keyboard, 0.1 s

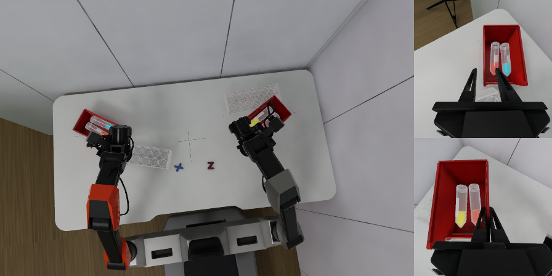R 262 1086 215, 58 68 44, 63 -3 -78, 6. L -392 1150 182, -72 62 33, 42 1 91, 38. Camera 1245, 2 98 17, 100 -2 0

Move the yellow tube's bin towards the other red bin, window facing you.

R> a13 r2 w2 q3 x6 L> x1
